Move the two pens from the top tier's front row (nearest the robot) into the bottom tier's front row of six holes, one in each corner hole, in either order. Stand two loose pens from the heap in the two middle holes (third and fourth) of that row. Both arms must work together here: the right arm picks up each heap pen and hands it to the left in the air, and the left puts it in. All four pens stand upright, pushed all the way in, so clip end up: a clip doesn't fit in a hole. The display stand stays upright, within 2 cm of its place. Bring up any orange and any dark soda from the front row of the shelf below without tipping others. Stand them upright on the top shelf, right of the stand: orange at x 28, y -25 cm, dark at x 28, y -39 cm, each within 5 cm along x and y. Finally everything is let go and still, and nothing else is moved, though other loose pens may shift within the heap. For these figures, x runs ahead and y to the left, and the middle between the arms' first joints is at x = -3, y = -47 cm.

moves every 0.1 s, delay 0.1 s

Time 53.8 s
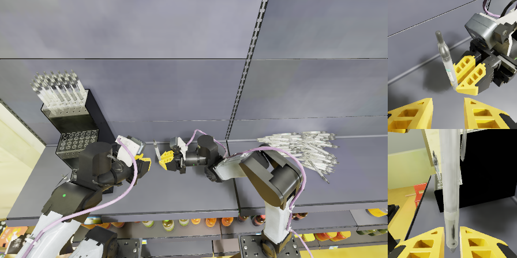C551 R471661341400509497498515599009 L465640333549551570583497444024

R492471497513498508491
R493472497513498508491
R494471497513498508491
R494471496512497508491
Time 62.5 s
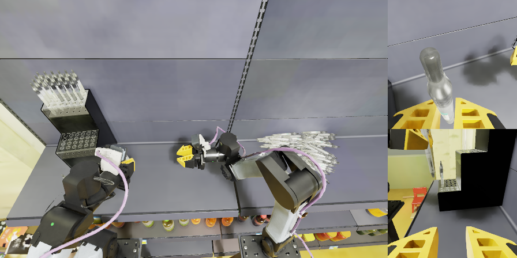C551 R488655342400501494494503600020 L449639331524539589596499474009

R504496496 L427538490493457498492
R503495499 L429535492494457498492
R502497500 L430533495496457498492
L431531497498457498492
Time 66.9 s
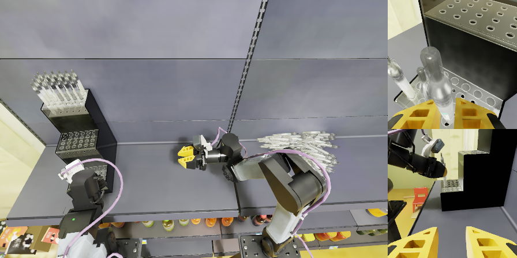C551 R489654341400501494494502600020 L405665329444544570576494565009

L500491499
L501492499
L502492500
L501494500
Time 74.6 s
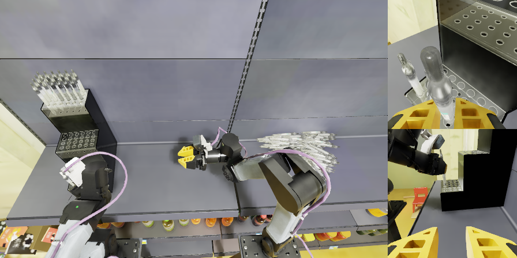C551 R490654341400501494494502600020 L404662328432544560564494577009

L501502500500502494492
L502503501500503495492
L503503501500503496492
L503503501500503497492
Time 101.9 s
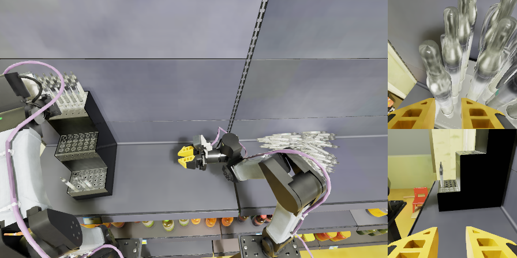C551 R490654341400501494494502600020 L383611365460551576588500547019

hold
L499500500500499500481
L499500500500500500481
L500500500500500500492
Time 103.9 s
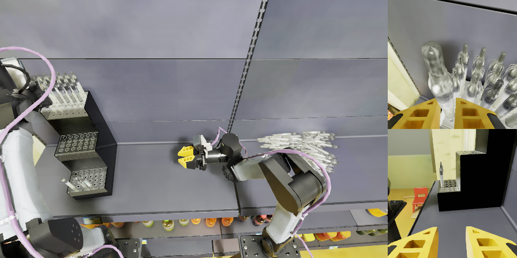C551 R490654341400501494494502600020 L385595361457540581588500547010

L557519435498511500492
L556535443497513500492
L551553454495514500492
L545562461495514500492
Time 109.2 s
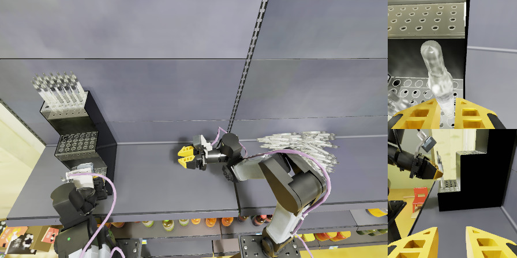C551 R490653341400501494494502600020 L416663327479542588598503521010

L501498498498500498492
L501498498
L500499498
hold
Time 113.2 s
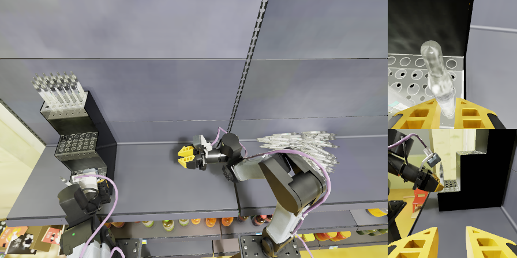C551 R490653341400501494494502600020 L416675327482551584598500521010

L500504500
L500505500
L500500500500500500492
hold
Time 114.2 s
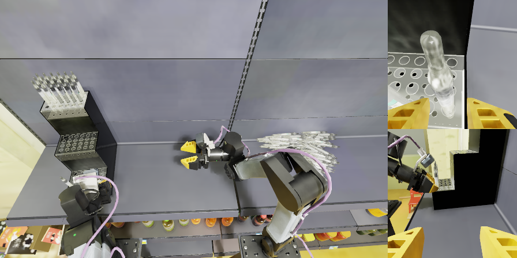C551 R494654346400501500500503600045 L416676327482550585598500521030

R562499548501523495500 L504478482
R566500545500523495500 L505470481499502500500
R569502540500524495500 L517469489498507498500
R571503537499524494500 L529472496496511496500
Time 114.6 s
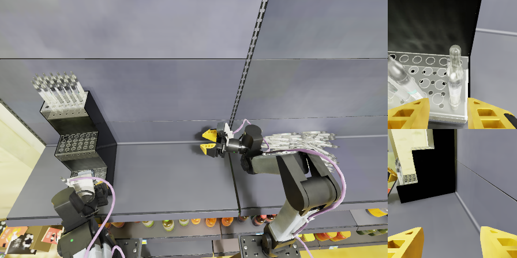C551 R514654362403505525525501597045 L415670323479550584597499524030

R574504531498524494500 L551481510491519494500
R576503526498524494500 L562490520486520493500
R578503520498525494500 L566497521485516495500
R579503515497524494500 L560493520490509499500
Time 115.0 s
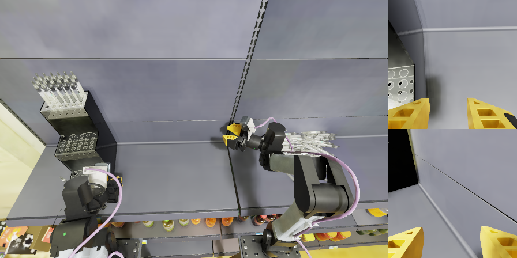C551 R539655373414509550551501586045 L435667327508559580600494494030

R579503508497524495500 L557483517499504502500
R580503503496524495500 L558475516505502501500
R579503496496524495500 L561473508509501500500
R579503491496524495500 L562474502510501499500
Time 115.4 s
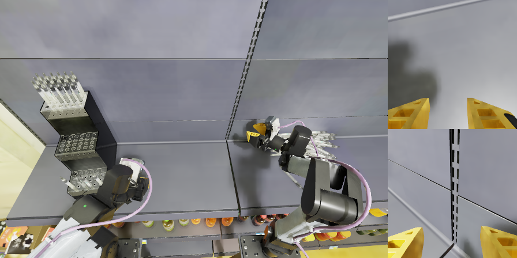C551 R566655377432515572573500568045 L459669327523569569596495473030

R577503484496524495500 L563474493512502497500
R576504479495523495500 L562474487513502495500
R574505472494523496500 L560474478513502493500
R572505467494523497500 L559475472513502492500
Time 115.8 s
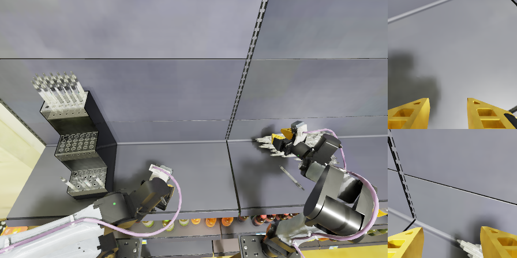C551 R594656373456520587589498546045 L482668320532567567591499458030

R569504461493524497500 L556478467513501491500
R565503456493524497500 L555482463512501491500
R561503450493523497500 L551493461511500492500
R557504446493523498500 L550500459510498493500
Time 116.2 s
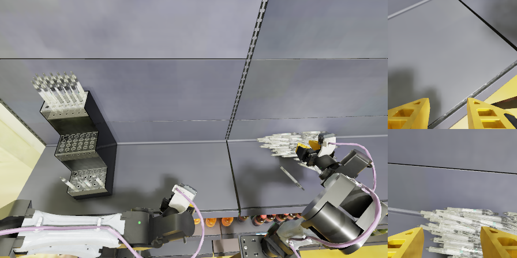C551 R618657361483526595598498519045 L502668305543561567584501446030

R552505441493523499500 L546514462510496494500
R547504438493523500500 L543524465509494496500
R541504434492523500500 L535538475509492498500
R536506431492523501500 L530547483508490499500
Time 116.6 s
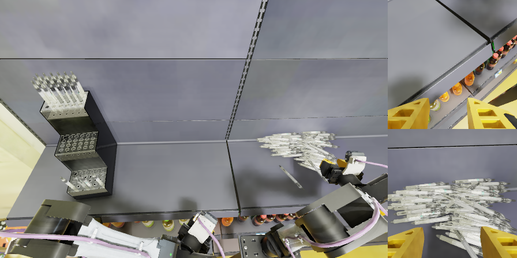C551 R638658341511531594599496490045 L516679290544558569581506442030

R531510429492522503500 L521555493508488501500
R528513429492522504500 L515560498508488502500
R525520430492519506500 L507563502508488503500
R524525432492517506500 L500566504508489504500
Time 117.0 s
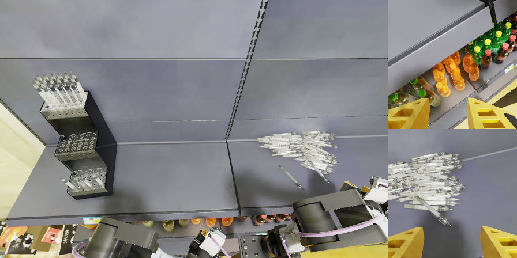C551 R650662317536539585593497463045 L522701286534558574585514450030

R523539439493512509500 L492566506509490504500
R521554445495508512500 L486567508510491505500
R516567460497501513500 L482566510511492504500
R513573472499497512500 L481565511511493504500
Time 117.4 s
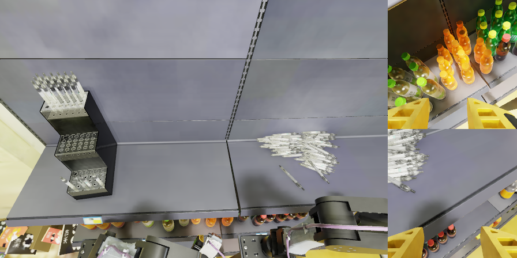C551 R660674296546548575585502447045 L519726287523558578588521458030

R508576487500492511500 L483564514512494502500
R504577495502490509500 L487563515512495501500
R498577500503490507500 L496560518513496498500
R492577502504490506500 L502557520514497496500
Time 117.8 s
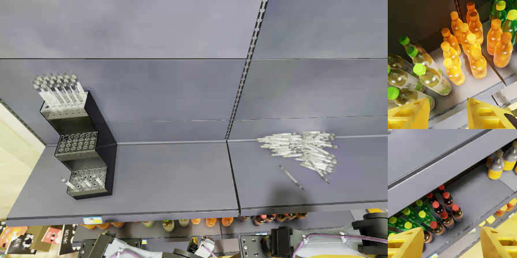C551 R663700291534555576586515451045 L514750289516555582590526465030

R486576504505491505500 L514549523515497493500
R483574506506491504500 L522543527515497491500
R479571510508491502500 L529534531517496490500
R476569513509491502500 L531529533518496490500
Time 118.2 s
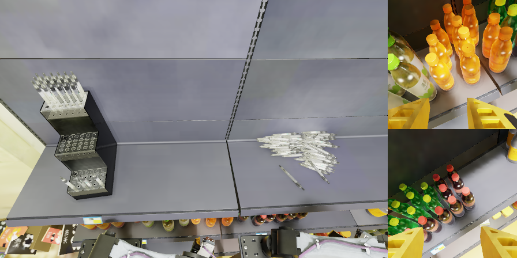C551 R659727292522557579588524459045 L521769293520548585594516469030

R476566518511490499500 L527527538520494490500
R477563521513490497500 L520527543522491490500
R482559527515490494500 L506523543522489493500
R484555531516489492500 L495517540521488495500
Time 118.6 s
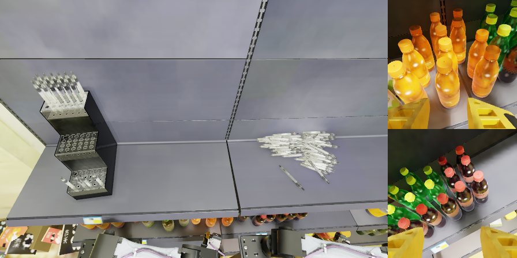C551 R653751294514553584591527468045 L534780303522534591597501476030

R491549538518488488500 L487506527517491501500
R495544543520487485500 L486499516513494504500
R494539546523487483500 L487496508510496506500
R490537547524487483500 L488497506508496506500
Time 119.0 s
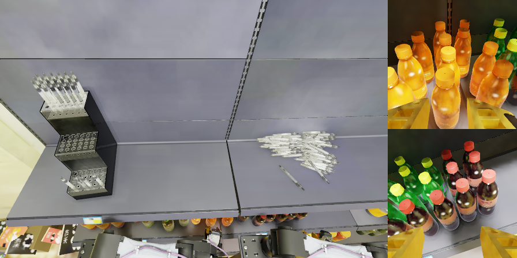C551 R653771303509542590597517482045 L535784310518524595598496482030

R483529542523488486500 L487499505507496506500
R477521537522490489500 L486500505507497506500
R477507524518494496500 L485502505506497507500
R480498514514497502500 L486504504504498507500
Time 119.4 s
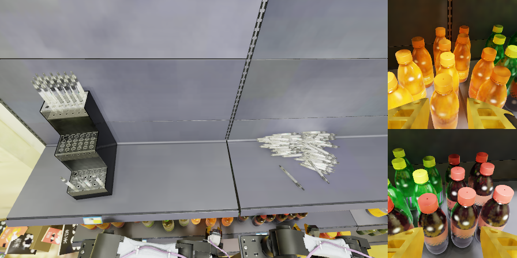C551 R653783314503527596600497497045 L535783310517520596599497483030

R483493507510499506500 L491503503502498504500
R484493505509500507500 L498500502
R482495505508500509500 L501498501
R482496505507500509500
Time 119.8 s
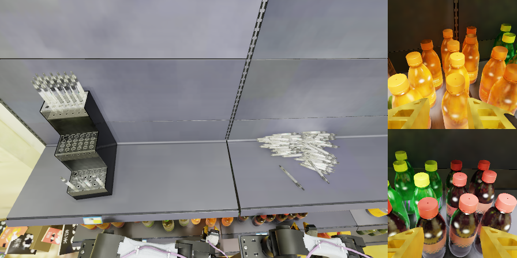C551 R653783316503522598600493499045 L532783311515518597599502485030

R482498505506500509500
R484500504504500507500
R488500503503500506500
R493500502501500504500
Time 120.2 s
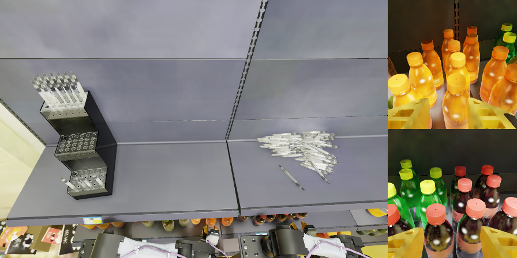C551 R650782317502517599600498498045 L531784311514518597599503485030

R498500501 L502499500
L502499500
hold
R502500500
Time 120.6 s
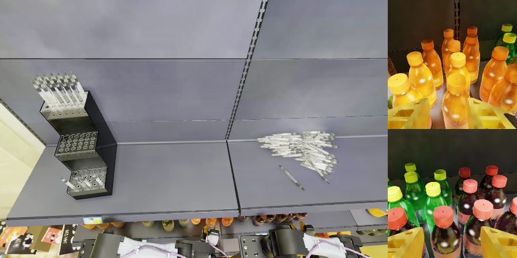C551 R648782317501516599600501498045 L531784311514518597599502485030

R502500500
R503500500 L502499500
R505500499 L503499500
R506499499499499497500 L503499500
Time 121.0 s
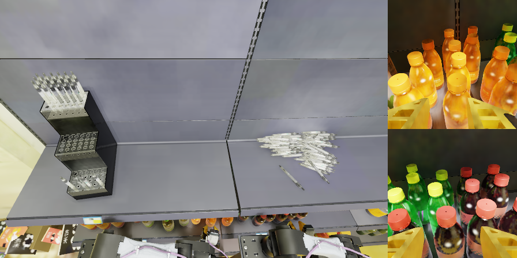C551 R647782317501516599600504498045 L531784311514518597599502485030

R505499499499499497500 L503499499
R505499499 L503499499
L503499499
L503499499
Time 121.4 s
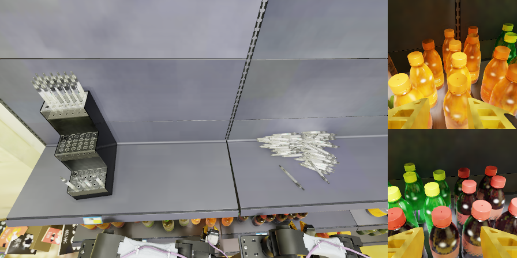C551 R648782317501516599600501499045 L531784311514518597599502485030

L503499499
L503499499
L503499499
L503499499
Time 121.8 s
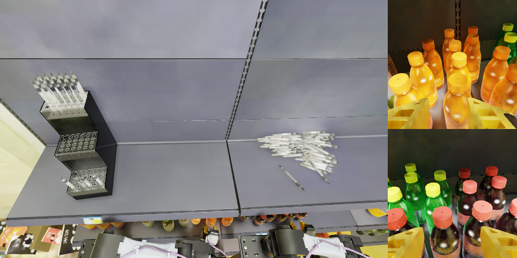C551 R648782317501516599600501499045 L531784311514518597599503485030

R498509507494497500500 L505506507494501500516
R497517515490494500500 L507514515489502501516
R495524522485492499500 L509521522484504502509
R496527524483491498500 L510524524482505503500
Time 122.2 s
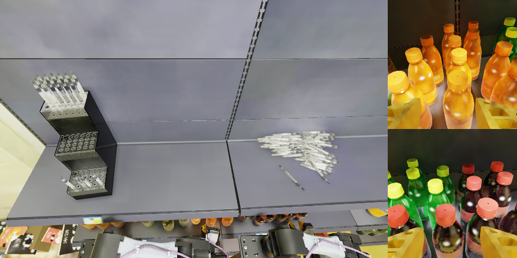C551 R647784319497521598600502503045 L531786314514524596599503485046

R500521515487495498500 L511517515486505501500
R501518512488497498500 L512515511487507500500
R503516511490498497500 L514512509489507500500
R503514512491498497500 L514509509490507499500
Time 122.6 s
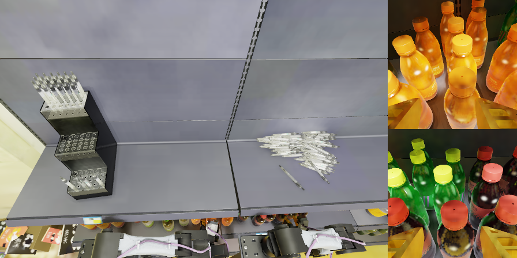C551 R645790325489534593599503511045 L531792320514538591598505483046

R501511514493497498500 L512506512492506499500
R503508512495499498500 L513503511494506498500
R504506511496499497500 L513501509495506498500
R506505508498500497500 L512500506497505497500
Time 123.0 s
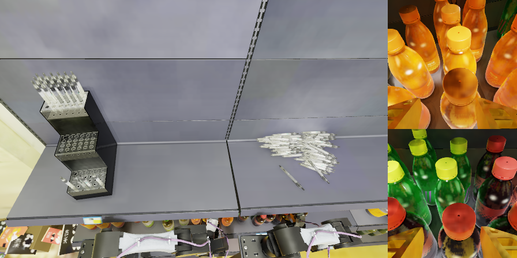C551 R643793329484540590599504515045 L532795323516546587598505479046

R505504508498500497500 L511499506498504497500
R506503508498500497500 L510499507498504498500
R505504510498500497500 L510499509498504497500
R504503510498500497500 L511498510498504497500
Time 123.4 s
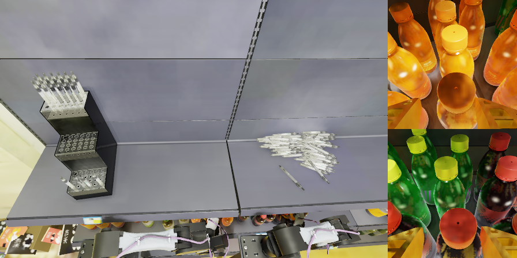C551 R643794331483543589599504517045 L533796325518549585597505476046

R505502508499500496500 L511497507498504497500
R506501504500501497500 L510496504499503496500
R506501502500501497500 L510496501500503496500
R506500502501502497500 L509495501501502496500
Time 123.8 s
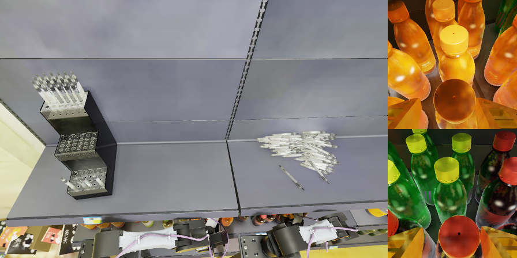C551 R643795333482544588598504518045 L533797327519551584597505475046

R506500502501502497500 L509495501501502496500
R506500502501501497500 L509495502501502496500
R503500501 L507495502501501496500
L505496501500501497500
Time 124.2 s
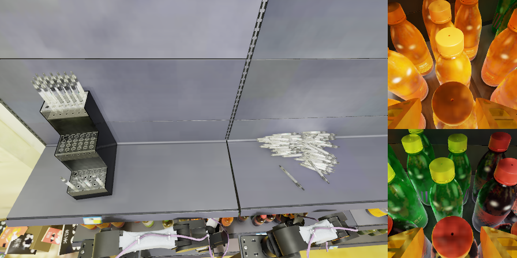C551 R644794333484544588599502517045 L535797327521551584596504473046

L503498501
hold
hold
R498501500
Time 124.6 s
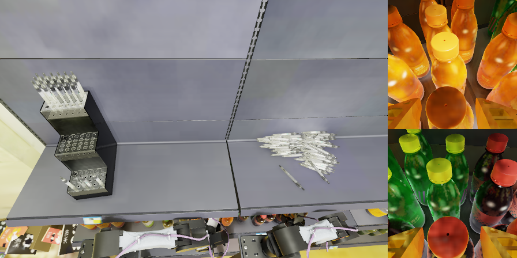C551 R645794333485544589599501517045 L536796327523550583596502473046

R498501500
R498501500
R498501500
R498501500
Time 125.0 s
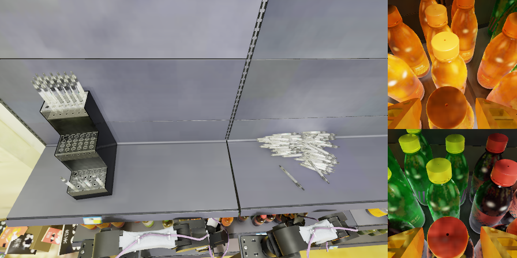C551 R645794333485544589599501517045 L536796327523550583596502473046

R498501500
R498501500
R498501500
R498501500
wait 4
R501499500500500500460 L499501500500500500460
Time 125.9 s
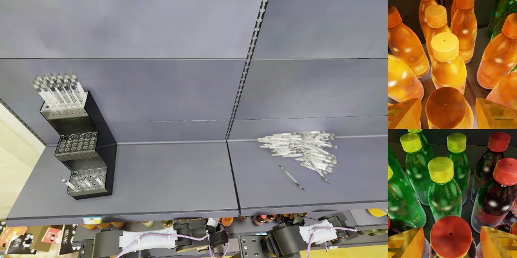C551 R644795333484544588599501517045 L536796327523550583596502473046

R500499500500500500460 L499501500500500500460
R500499500500500500471 L499501500500500500471
R500499500500500500471 L499500500500500500471
R500499500500500500471 L499500500500500500471
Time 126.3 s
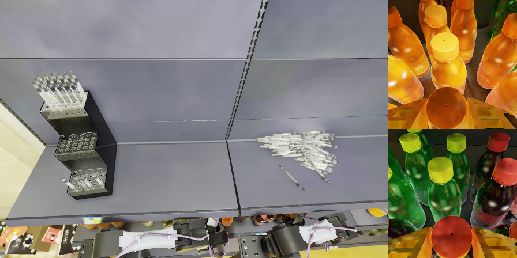C551 R644795333485544589599501517030 L536796327523550583596502473030

hold
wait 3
R503492498 L504494499
R505485497 L508487497
R507479490 L510481491
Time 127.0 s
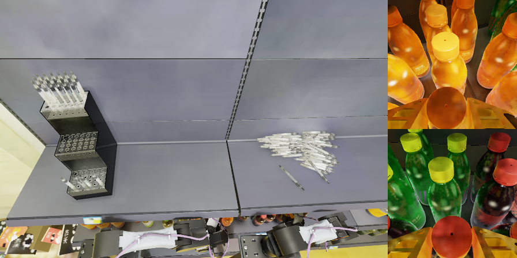C551 R644795333484544588598501517030 L535796327523551583596502472030

R514473484 L514475486
R521469478 L516472479502499497490
R524466472502502497490 L517471472503499496490
R523459466502504496490 L512466464503498496490
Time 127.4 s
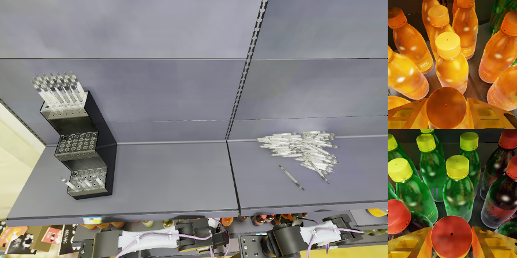C551 R641792328482546587598505518030 L535792324522554581596505472030

R517453463502505497490 L503462462504497496490
R515439460503512497490 L491449462505495497490
R515428459503517496490 L484437462506494496490
R518419459502521494490 L480428462507493495490
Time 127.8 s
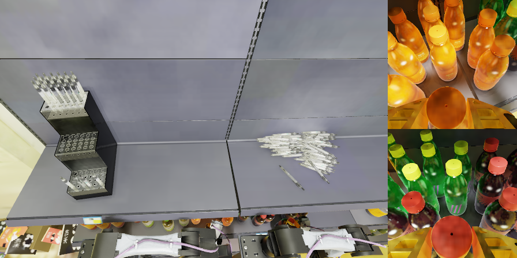C551 R641780317489546588599507509030 L534783310523556579595505469030

R524419460502523491490 L480424462507494494490
R529418464501522490490 L481422466507494494490
R531417467501520490490 L478421470507495496490
R529414475501516490490 L478419479508496497490
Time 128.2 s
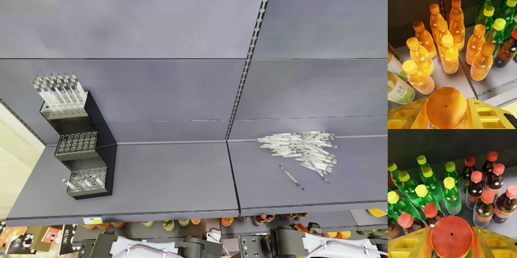C551 R639757305508546588599508487030 L529761297523556579596501471030

R524412481501513492490 L478417486509497499490
R519412488502510493490 L481415494509498500490
R516411492502508495490 L485413499509499500490
R512412494503507497490 L487411502509501501490
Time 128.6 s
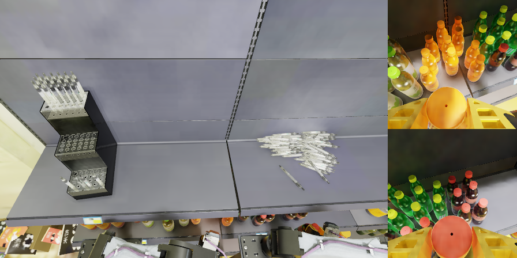C551 R643731301521547586597501476030 L525737291524556579596498472030

R508412495503507500490 L488411503510502502490
R503412496504506502490 L488412503510503503490
R499413497504506504490 L487414503510504505490
R496414498504506505490 L485415503511505507490
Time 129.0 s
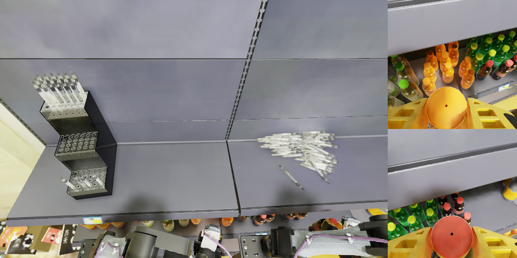C551 R647704300527546585596495472030 L524710290528555578595492471030

R494415498504506506490 L484415503511505508490
R495414498504506506490 L483416503511505509490
R499412497504506505490 L484416503511505509490
R500409497503506503490 L488413502510504508490
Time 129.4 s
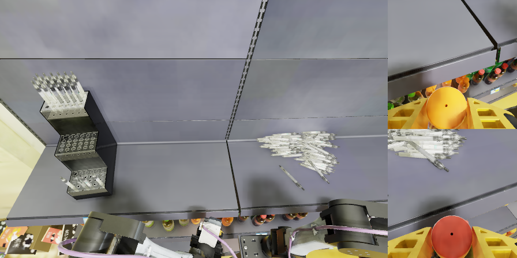C551 R646679300530545584595497468030 L521685291531555578594492467030

R498409497503506503490 L491409501510504506490
R494409503503505503490 L490407502509504506490
R490410509503503503490 L486408503509504506490
R479424528502496503490 L472417514509501507490
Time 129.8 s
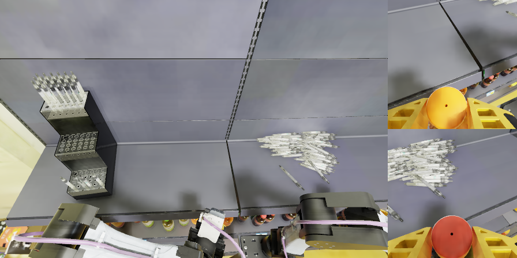C551 R647654300533545583593498464030 L520659290534554577593493464030

R469437547502489502490 L460426523509498507490
R460459563502483502490 L444448537509493508490
R459473566502482501490 L435465548508488508490
R462480565502482499490 L431481554507485507490
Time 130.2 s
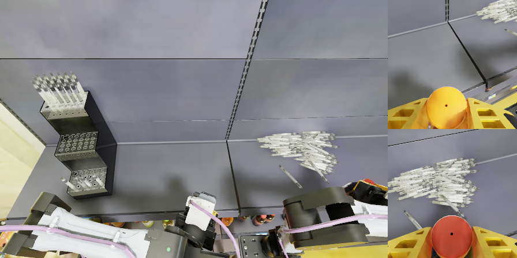C551 R637639316518546587598503479030 L510640296533553578594493465030

R465483564502482496490 L429493554507485508490
R463485561503482494490 L432498551506486508490
R461484558504482492490 L436497550505487506490
R455482550506482492490 L442496549504488504490
